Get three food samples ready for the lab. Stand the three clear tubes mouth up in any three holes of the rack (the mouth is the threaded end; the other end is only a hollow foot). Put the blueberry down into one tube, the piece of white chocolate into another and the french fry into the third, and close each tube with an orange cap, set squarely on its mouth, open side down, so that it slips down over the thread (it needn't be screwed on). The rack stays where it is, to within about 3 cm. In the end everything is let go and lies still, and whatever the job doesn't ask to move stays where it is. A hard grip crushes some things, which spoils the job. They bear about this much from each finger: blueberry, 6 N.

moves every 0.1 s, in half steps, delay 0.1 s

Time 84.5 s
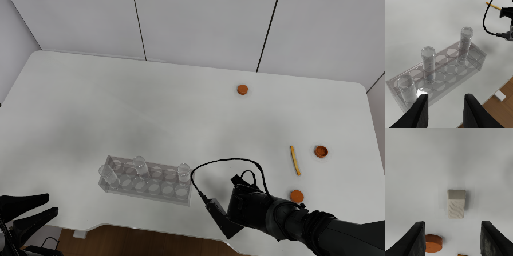C560 R543679296533592521446500584041 L440624283566552555565498424025

R502496502 L494500499
L494500499
L494500501
L496500500
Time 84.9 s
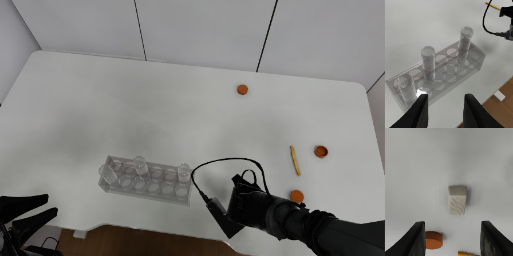C560 R544678297534592521446501584041 L439624283565552555566498425025

hold
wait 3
R500506502
R502512504
R505530507502502500500
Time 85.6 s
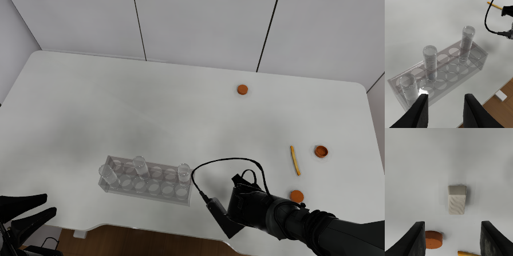C560 R544678297534592521445501584041 L439624283565552556566498425025

R507548509
R511560505
R512564503
R510554499
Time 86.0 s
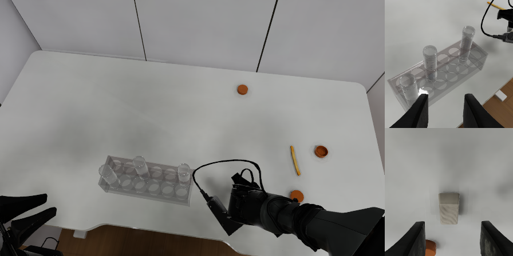C560 R545685300534591523446499584041 L439624283565552556566498425025

R510544497
R507530493
R507520491
R505514489
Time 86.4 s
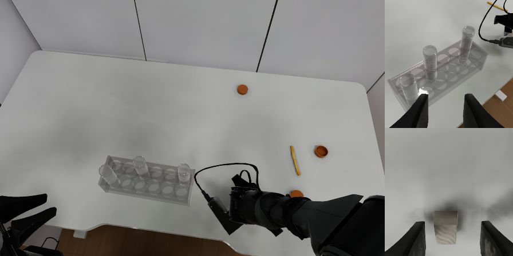C560 R545689301533591523446498584041 L439624283565552556566498425025

R507514487
R507514487
R505514487
R505510489
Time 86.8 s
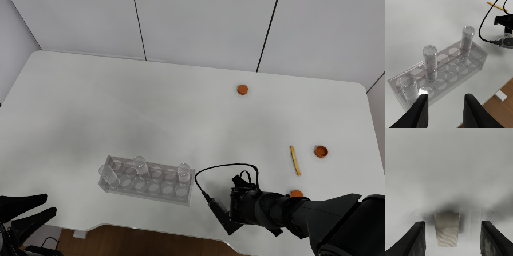C560 R546690300534591522446499584041 L439624283565552556566498425025

R503506494
R502502496
hold
hold
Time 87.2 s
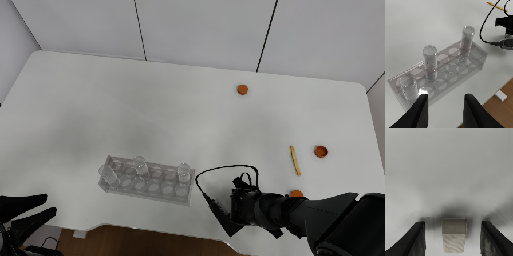C560 R546690299534592522446500584041 L439624283565552556566498425025

R500500500500502500473
R500500500500502500473
R498502500500500500485
hold
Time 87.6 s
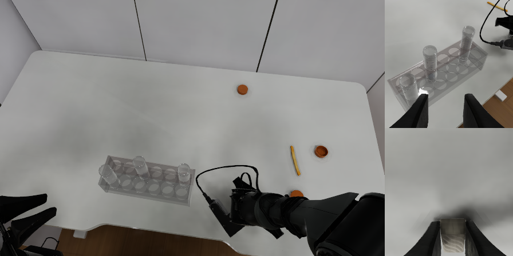C560 R546690299534591522446500584018 L439624283565552556566498425025

hold
hold
R498500500500500500507
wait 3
R500490502
R500480502
R489456507505502505500
R476434517509502511500
R442416539519506526500
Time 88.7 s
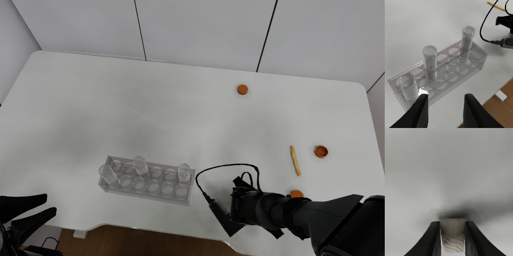C560 R545686300532592522448498585018 L439624283565552556566498425025

R414412555527508539500
R391402563532508553500
R377394567535508560500
R373382563536508564500
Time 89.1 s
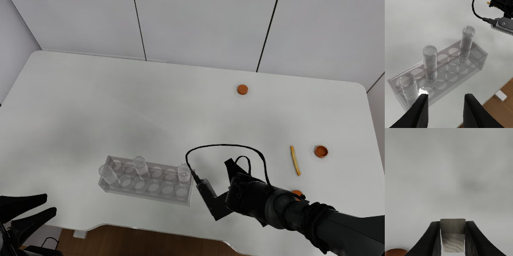C560 R530674309512593534455474586018 L439624283565552556566498425025

R372372559536508566500
R375364547532508569500
R376360539529508571500
R370374522519510576500
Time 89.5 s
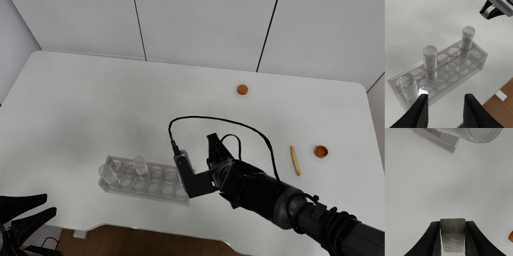C560 R510656318483585550474447581018 L439624283565552556566498425025

R362390506510510581500
R363444486493512577500
R368490471478512571500
R382550456465516559500
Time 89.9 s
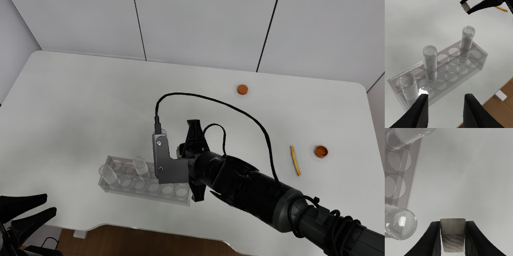C560 R489648317454572552503443582018 L439624283565552556566498425025

R397588448456520552500
R397576450454526558500
R392548456458534567500
R387480479467538580500
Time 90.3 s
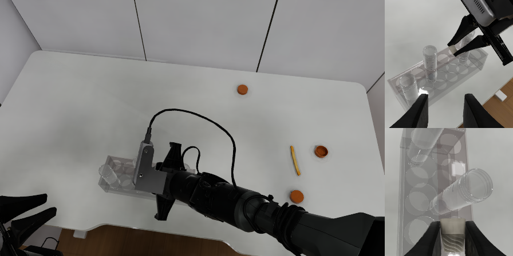C560 R471664308440569540528471591018 L439624283565552556566498425025

R391428501478540585500
R417412510486532570500
R437414514493522557500
R465438510498512534500
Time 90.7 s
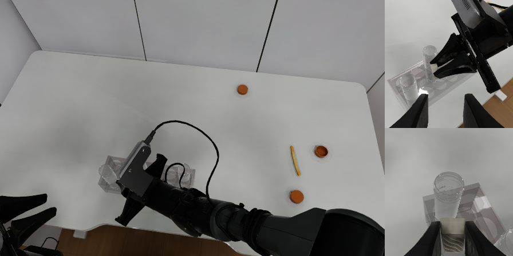C560 R457657308426548547553497585018 L439624283565552556566498425025

R481458506502506520500
R490472503503502510500
R492474503503500506500
R492476503505500505500
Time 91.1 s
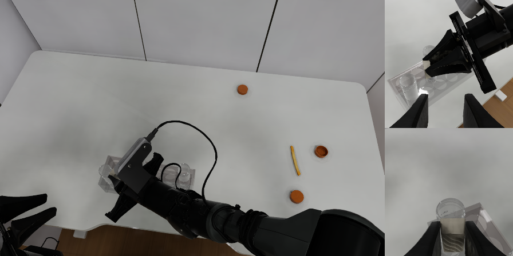C560 R455655309425544549555502583018 L439624283565552556566498425025

R492476501505500505500
R494480501
R496482500
R498484502
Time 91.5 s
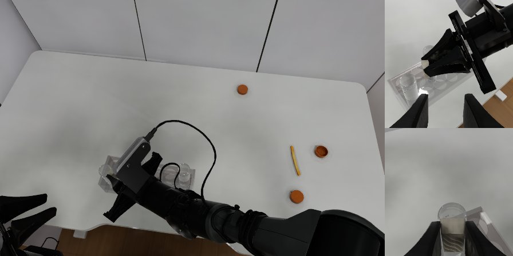C560 R455653309424543549555502583018 L439624283565552556566498425025

R498488500
R500490500
R500492500
hold
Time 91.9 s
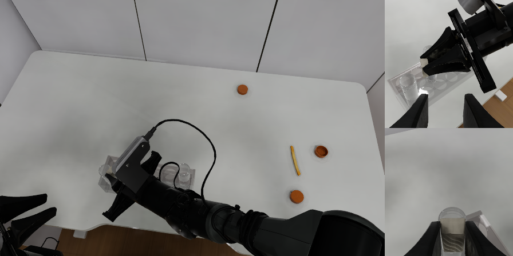C560 R454652309424542549555501584018 L439624283565552556566498425025

hold
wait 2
R493504505498500498500
R487508508
R474512517
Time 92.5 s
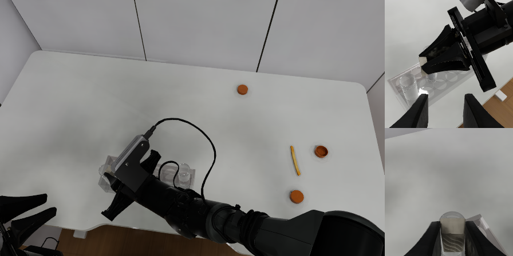C560 R453650310423540550555501584018 L439624283565552556566498425025

R465522524497498494500
R468526522497498494500
R478522519500500496500
R491524509
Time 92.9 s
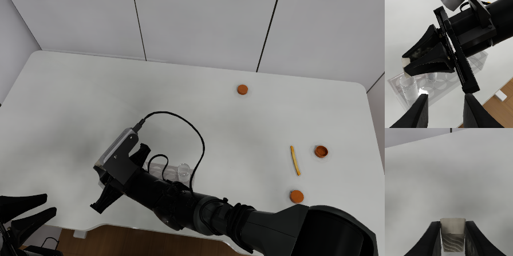C560 R447649313422539550554501584018 L439624283565552556566498425025

R497526506
R500526504
R501524506
R503528506
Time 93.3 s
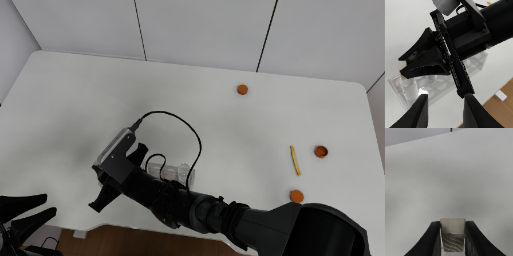C560 R447651313423539550554501584018 L439624283565552556566498425025

R503532506498500500500
R503536506
R502540502
R506546499497500494500
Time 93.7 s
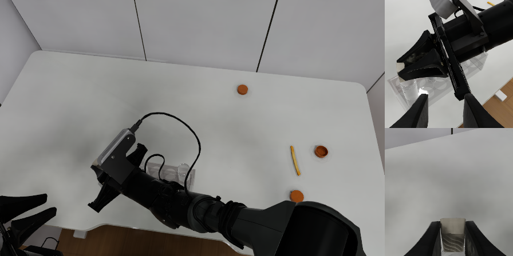C560 R446652314422537550554502584018 L439624283565552556566498425025

R510548499495500491500
R510542499495500491500
R510534499495500493500
R508532499497500492500
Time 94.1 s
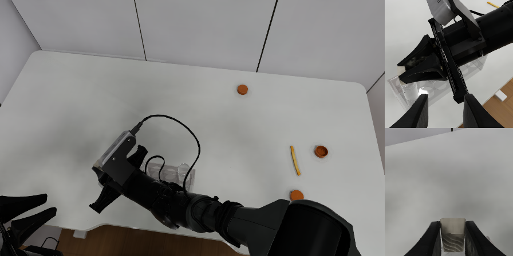C560 R446654314422538550554502584018 L439624283565552556566498425025

R510532499497500492500
R510532499497500492500
R510532499495500493500
R508526499495500495500
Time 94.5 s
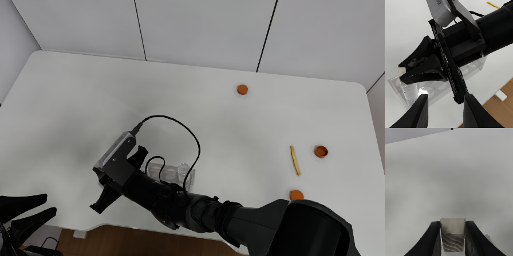C560 R446655313422539549554501584018 L439624283565552556566498425025

R506520499
R506520499
R506518499
R506518499
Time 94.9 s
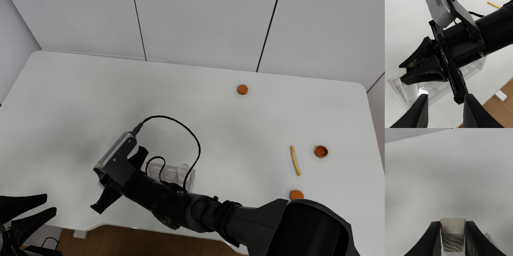C560 R446655313422539549554502584018 L439624283565552556566498425025

R506518499
R506516499
R504516500
R504514500
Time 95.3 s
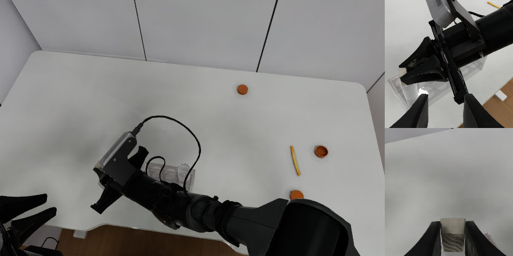C560 R446655313422539549554502584018 L439624283565552556566498425025

R504514500
R504510500
R504506500
R504500500
R504494500
R504488500
R504484502
R504484502
R502482504
R502482502
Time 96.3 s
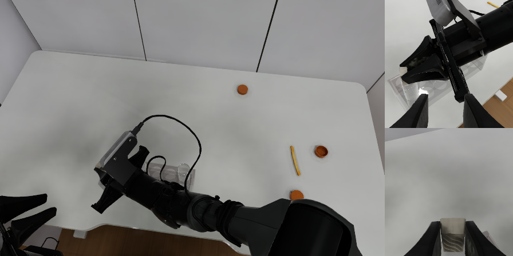C560 R447655313423540549554502584018 L439624283565552556566498425025

R500484502
R500484502
R500484502
R500482502
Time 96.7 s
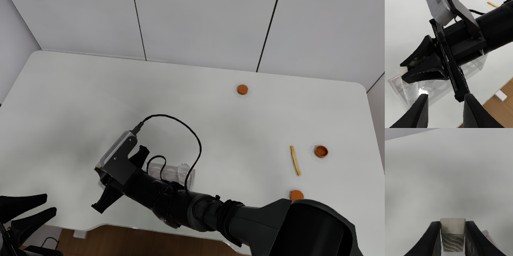C560 R447655314423541549554502584018 L439624283565552556566498425025

R498484502
R498486502
R496486500
R496488500
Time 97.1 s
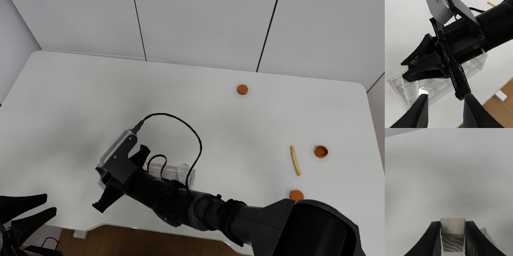C560 R448656314424544548554502584018 L439624283565552556566498425025

R494484499505500505500
R490478501505500507500
R490478501505500507500
R492480503503502508500
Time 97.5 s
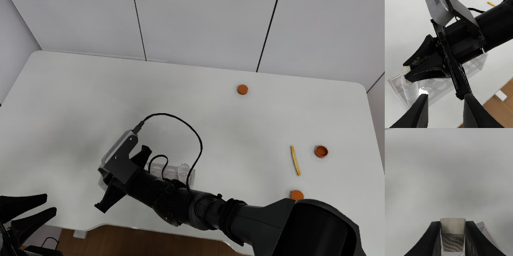C560 R448656314424544548554501584018 L439624283565552556566498425025

R494484501503502506500
R494488499
R496490498
R496494498
